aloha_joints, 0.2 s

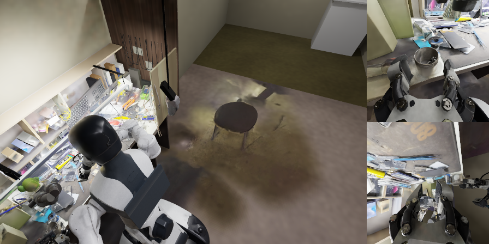R joints -11 -63 18 -122 159 -28 -74, 329 74 105, 27 52 -81, -88 47 0, 29. L joints -18 59 62 -131 54 -10 25, 254 356 50, 97 -21 -14, -21 -98 2, 73. Camera -526 269 1293, 33 -59 -74, -87 -49 0
[-0.306, 1.026, 1.083, -2.284, 0.944, -0.171, 0.444, 0.61, -0.199, -1.097, 0.314, -2.135, 2.777, -0.493, -1.291, 0.24]

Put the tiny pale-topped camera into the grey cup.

[-0.056, 1.039, 0.750, -2.380, 0.829, -0.377, 0.384, 0.61, -0.199, -1.097, 0.314, -2.135, 2.777, -0.493, -1.291, 0.25]
